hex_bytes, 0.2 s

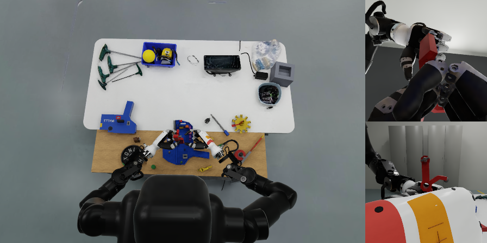R 19 1104 254, -99 -16 1, 1 0 100, 35, tips -41 124 185, -43 179 202, -46 125 145, -65 132 133, -87 137 128. L -7 1125 259, 95 -31 -1, 4 11 99, 10, tips 36 114 196, 39 161 207, 41 119 149, 61 124 139, 84 127 136. Camera 1306, 0 96 29, 100 0 0

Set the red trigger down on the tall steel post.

8018027FC800800800AC38008008008008008008008008008008008008008008007F57DD8327EB7B07D7FFF800800800800800800800800800800800800800800800
